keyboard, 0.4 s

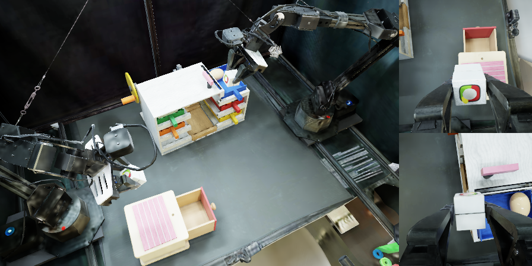R 102 607 672, -51 84 -17, -36 -3 93, 36. L -157 596 310, 56 79 24, 38 1 -93, 37. Camera 889, 0 80 59, 100 0 0

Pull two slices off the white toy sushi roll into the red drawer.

R> d10 f13 w42 i1 q1 l5 x7 L> a27 f13 s27 k2 e1 j5 x6
